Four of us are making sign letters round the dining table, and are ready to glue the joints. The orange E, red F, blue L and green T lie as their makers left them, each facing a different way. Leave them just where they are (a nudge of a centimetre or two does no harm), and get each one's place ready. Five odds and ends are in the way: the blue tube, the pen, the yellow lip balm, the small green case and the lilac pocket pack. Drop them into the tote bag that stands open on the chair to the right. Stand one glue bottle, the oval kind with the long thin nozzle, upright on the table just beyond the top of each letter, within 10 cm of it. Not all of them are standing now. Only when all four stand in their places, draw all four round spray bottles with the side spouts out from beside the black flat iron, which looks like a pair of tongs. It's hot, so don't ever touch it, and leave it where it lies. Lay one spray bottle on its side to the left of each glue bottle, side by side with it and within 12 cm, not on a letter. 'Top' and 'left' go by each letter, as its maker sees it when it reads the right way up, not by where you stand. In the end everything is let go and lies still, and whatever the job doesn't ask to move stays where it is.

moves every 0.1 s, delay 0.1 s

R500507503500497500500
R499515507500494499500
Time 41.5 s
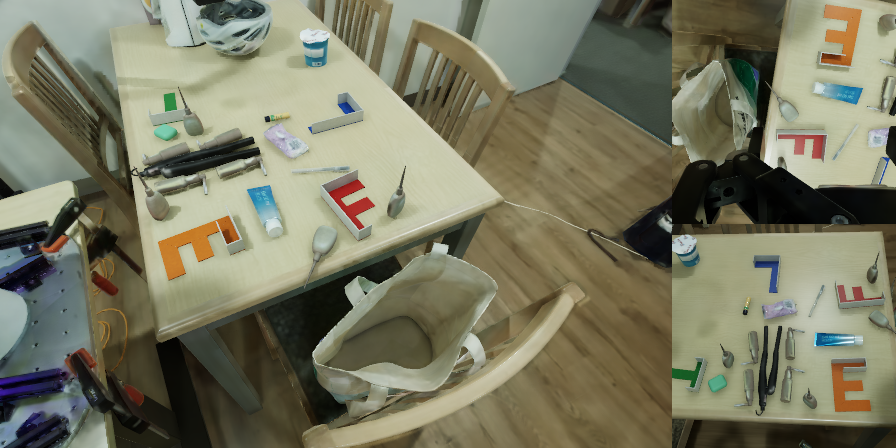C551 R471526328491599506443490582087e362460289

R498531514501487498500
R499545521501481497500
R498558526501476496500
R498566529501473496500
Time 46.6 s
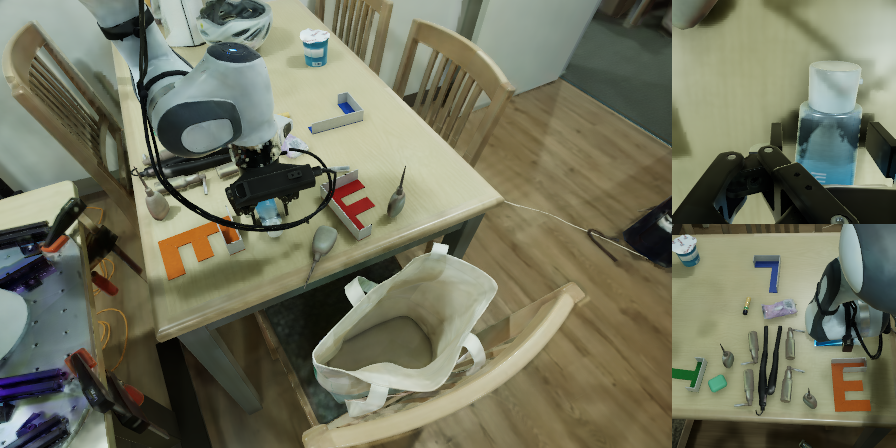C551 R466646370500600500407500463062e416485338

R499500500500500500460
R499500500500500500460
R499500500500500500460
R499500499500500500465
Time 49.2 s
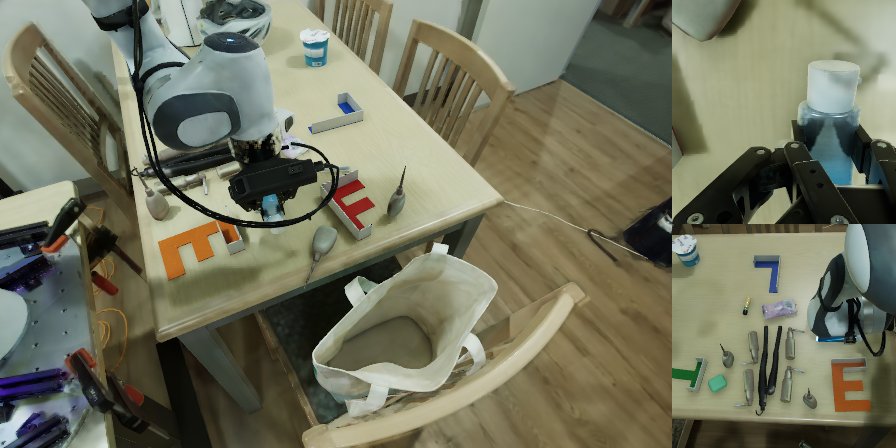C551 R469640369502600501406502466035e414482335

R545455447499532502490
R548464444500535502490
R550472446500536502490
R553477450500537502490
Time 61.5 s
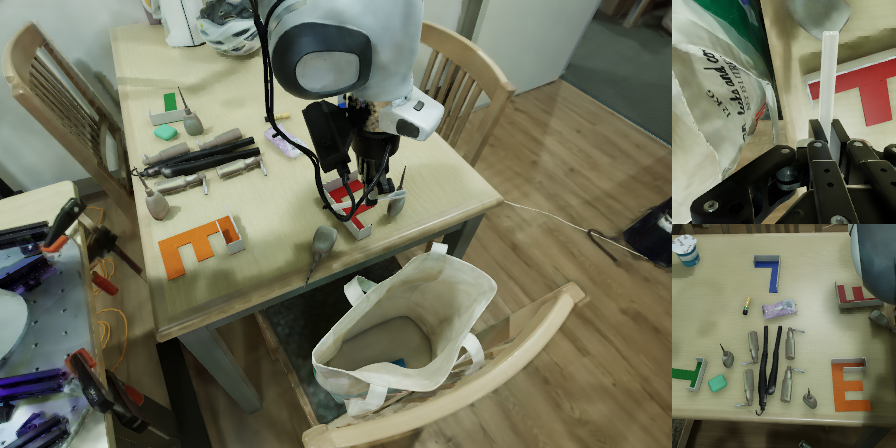C551 R517619355502600500474501597009e420487334

R517488418499491502490
R518497420500490502490
R520505423500490502490
R521516433500491502490
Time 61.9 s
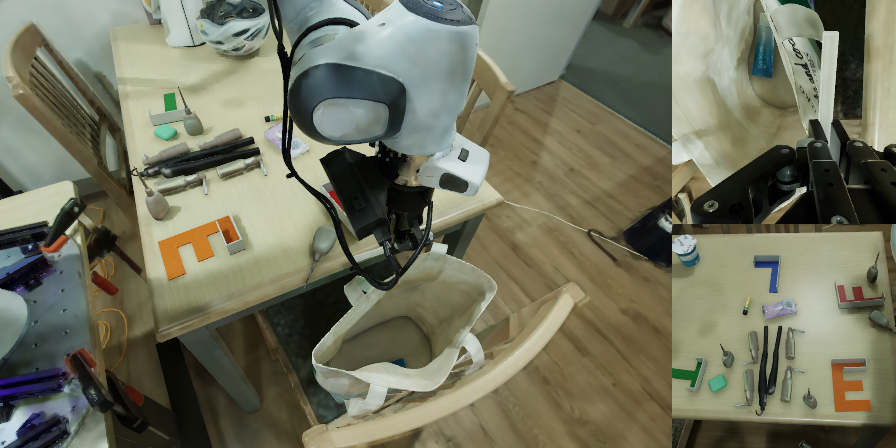C551 R524619328502600500466501594009e425487325

R522525444500492502490
R519528465500494501490
R515529481500495501490
R512522496501497500490
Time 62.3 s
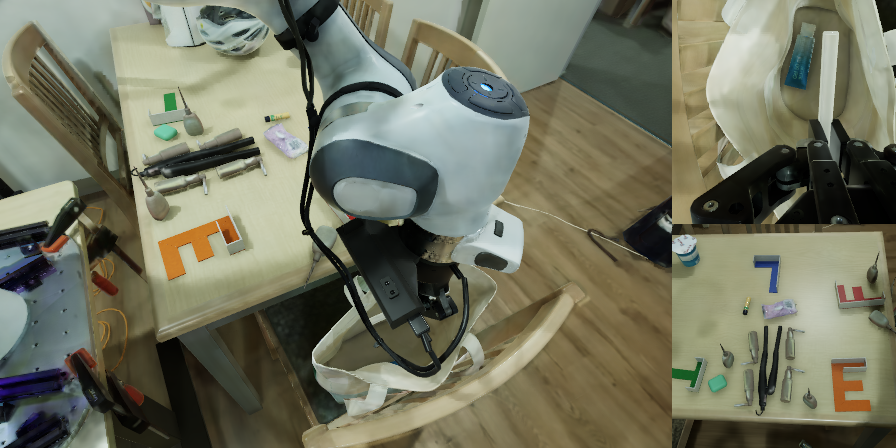C551 R528628308499600499459500591009e433493318

R510516504
R509506507501499498531
R507498506500499498531
R507493504500500498530
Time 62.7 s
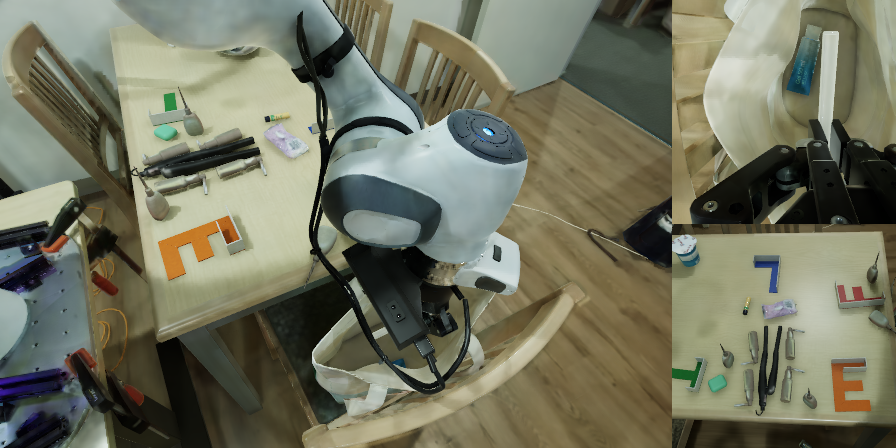C551 R529634308498600499458500591014e436497318

R506491503501500498521
R505491503501500498512
R504492502
R503492502
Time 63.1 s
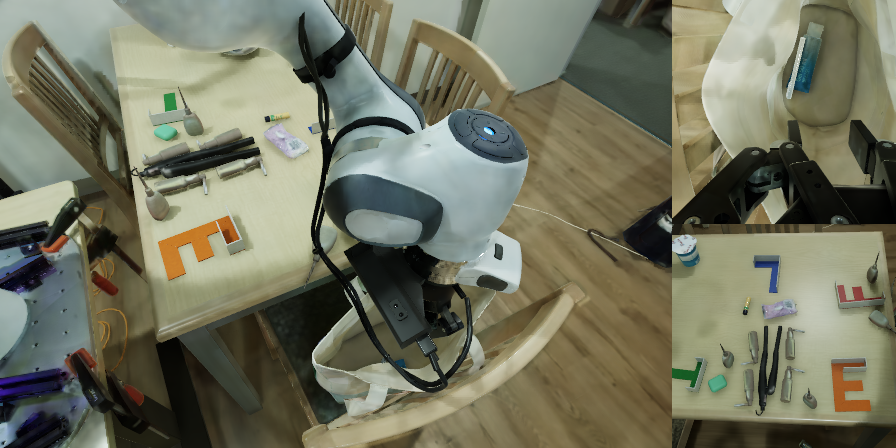C551 R530634308499600499457500590040e437498318

R501493502
R500494501
R498495501
R498497500
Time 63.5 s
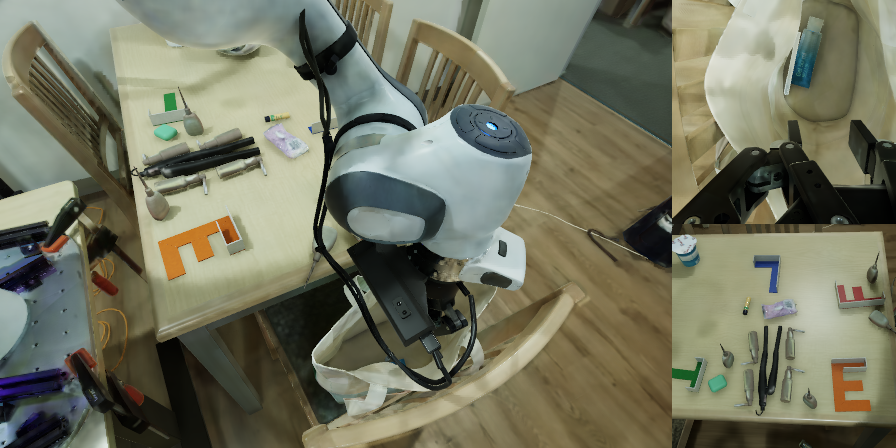C551 R532633309500600500457500590040e436497318

R497498500
R496499500
R496500500
R495500500
R496500500
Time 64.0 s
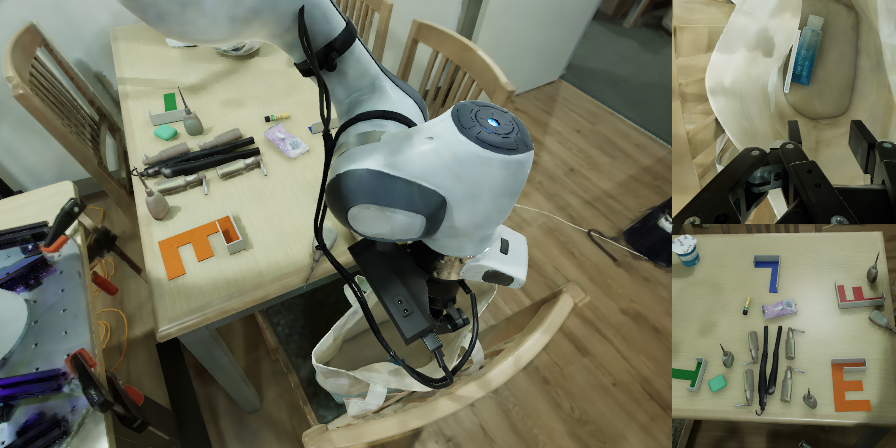C551 R532632309500600500457500590040e436497318

R497500500
hold
hold
hold
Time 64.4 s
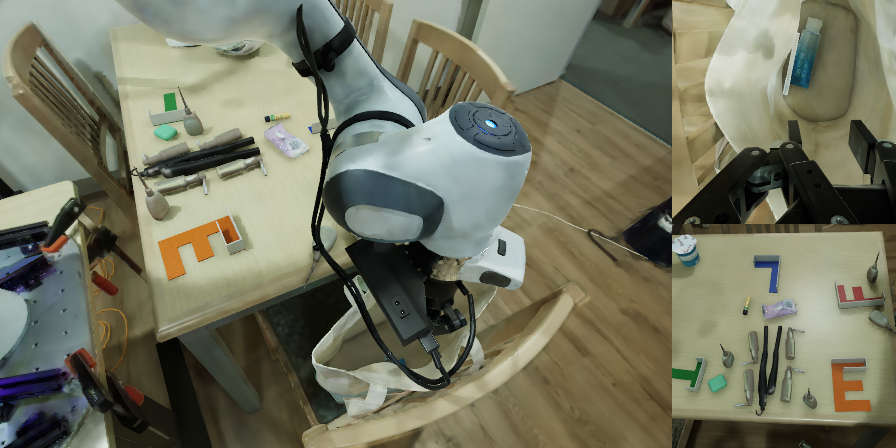C551 R531632309500600500458500591040e436496318

hold
R500491501
R500481500
R493477514500504501500
R484476527500508502500
R472482546500515503500
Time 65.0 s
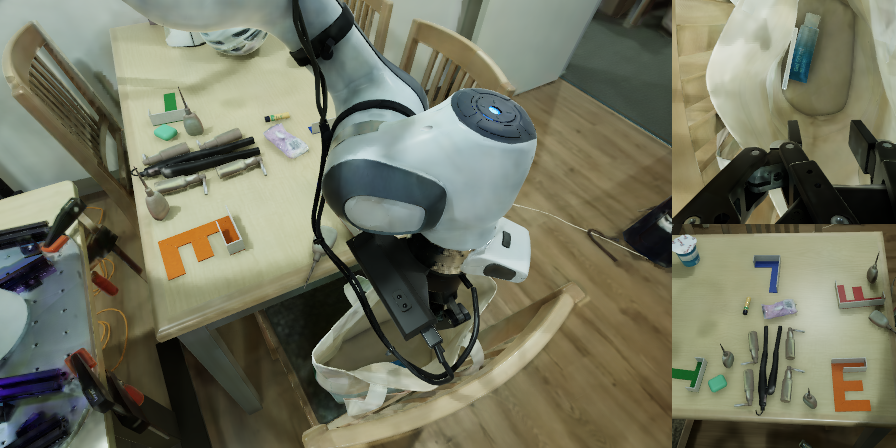C551 R531627311501600502459499591040e433494319

R463487561500520504500
R457492569500523505500
R456495570500525505500
R457496568500526505507
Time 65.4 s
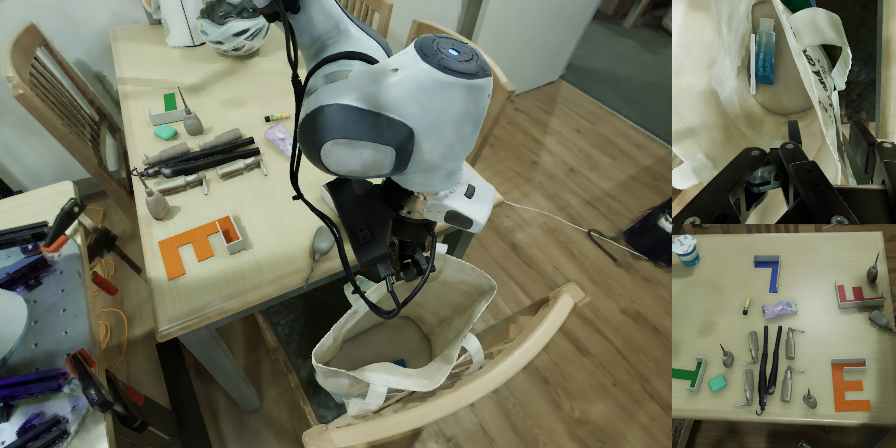C551 R521625333498600504476496597040e427489325

R458496565500527505507
R460495564500527505513
R461495564500527505507
R462494565499527505515
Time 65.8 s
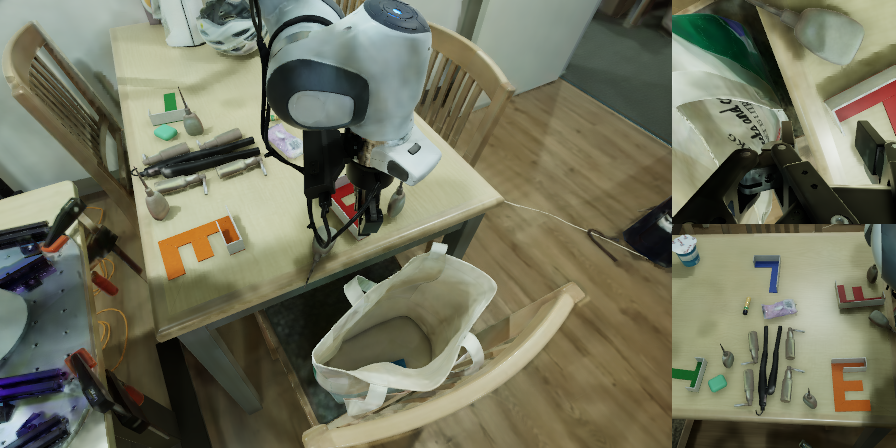C551 R510624353496600507496493600052e421486332

R462495566499527505510
R462495567499527506516
R462496567499526506509
R463496567499526506513
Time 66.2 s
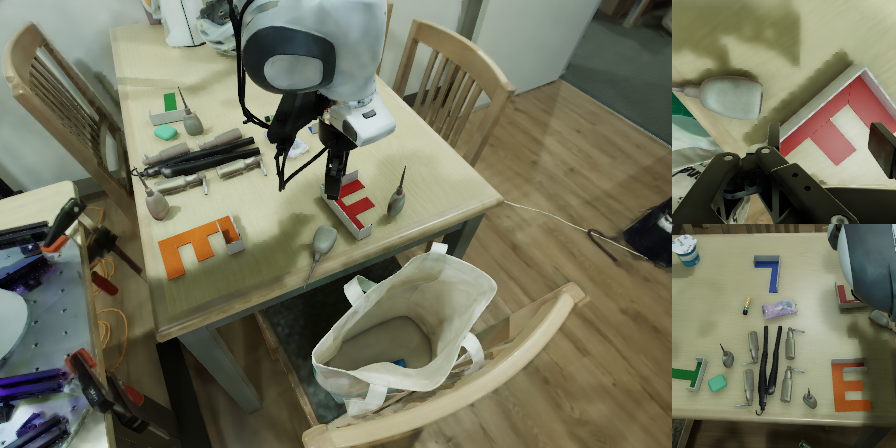C551 R499623375494599509521492598070e415485339

R464496569499526507506
R465496571499526507508
R467497573499526507500
R468498574498526507500
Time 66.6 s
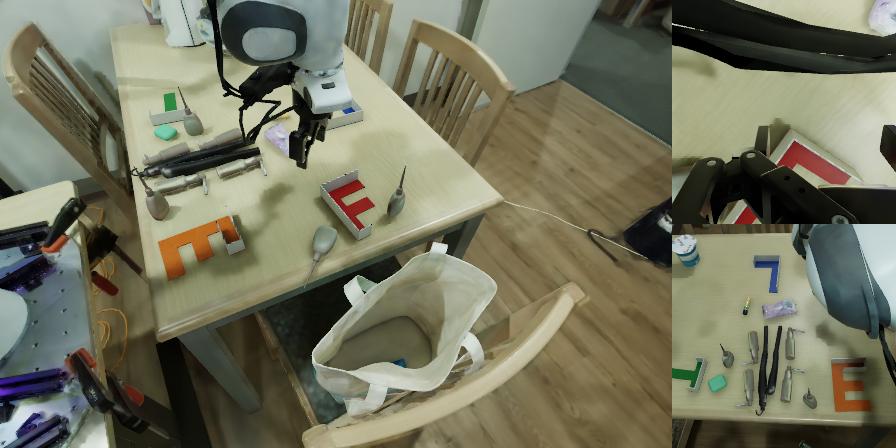C551 R486622396491599512543493590082e409485345

R469501575498526507500
R473505570497525507500
R477509566497523507500
R485515552497518505500
